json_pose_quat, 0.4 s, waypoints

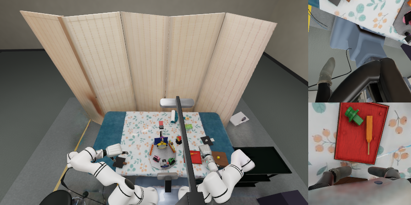R 332 -345 93, 9 3 -100, 99 8 9, 30, tips 1 94 117, -11 124 144, -15 84 77, -31 79 71, -50 84 67. L 259 333 245, -37 -36 -86, 43 -88 18, 89, tips 33 75 140, 45 151 142, 39 79 81, 55 75 68, 71 79 61. Camera -112 74 1216, 70 -1 -72, -2 -100 -1
{"right": {"position": [0.332, -0.345, 0.093], "rotation": [0.024, 0.678, 0.734, 0.041], "gripper": 0.030, "thumb": [0.001, 0.094, 0.117], "index": [-0.011, 0.124, 0.144], "middle": [-0.015, 0.084, 0.077], "ring": [-0.031, 0.079, 0.071], "little": [-0.050, 0.084, 0.067]}, "left": {"position": [0.259, 0.333, 0.245], "rotation": [0.143, 0.944, 0.193, -0.226], "gripper": 0.089, "thumb": [0.033, 0.075, 0.140], "index": [0.045, 0.151, 0.142], "middle": [0.039, 0.079, 0.081], "ring": [0.055, 0.075, 0.068], "little": [0.071, 0.079, 0.061]}}

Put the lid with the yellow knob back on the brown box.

{"right": {"position": [0.305, -0.491, 0.096], "rotation": [-0.146, 0.719, 0.658, 0.171], "gripper": 0.037, "thumb": [0.001, 0.095, 0.116]}, "left": {"rotation": [0.142, 0.944, 0.192, -0.226], "gripper": 0.094, "index": [0.045, 0.150, 0.142]}}
